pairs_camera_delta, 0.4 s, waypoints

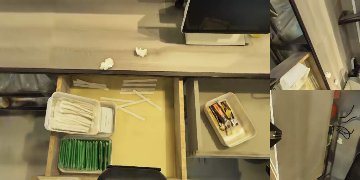R 503 296 861, -33 -38 86, -94 24 -25, 0. L -540 97 712, 41 -48 78, 86 50 -15, 105. Camera 904, 0 -31 -95

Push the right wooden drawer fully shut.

R: position x=-3 y=+13 z=+63 rotation rx=-0.6 ry=-0.8 rz=+0.5
